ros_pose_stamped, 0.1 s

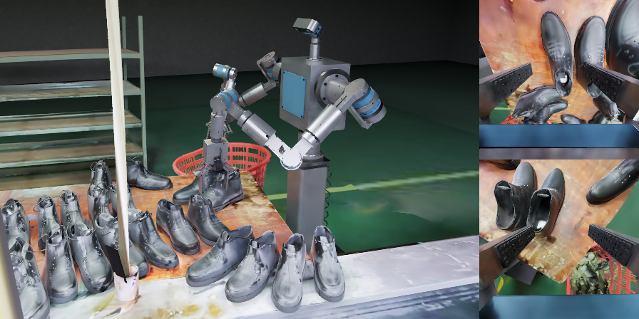R 364 -272 214, 31 10 -95, 47 -88 7, 92. L 517 200 200, 2 -18 -98, 100 6 1, 91. Camera 956 1671 887, -33 -88 -34, -94 35 0
right_pose: {position: {x: 0.3639, y: -0.2725, z: 0.2145}, orientation: {x: -0.955, y: -0.246, z: -0.165, w: 0.008}}
right_gripper: {position: 0.0924}
left_pose: {position: {x: 0.5175, y: 0.2001, z: 0.2005}, orientation: {x: 0.684, y: 0.724, z: -0.059, w: 0.070}}
left_gripper: {position: 0.0907}

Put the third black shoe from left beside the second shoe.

right_pose: {position: {x: 0.3641, y: -0.2068, z: 0.2016}, orientation: {x: -0.955, y: -0.226, z: -0.190, w: 0.021}}
left_pose: {position: {x: 0.4984, y: 0.2628, z: 0.2089}, orientation: {x: 0.714, y: 0.694, z: -0.062, w: 0.067}}
left_gripper: {position: 0.0930}
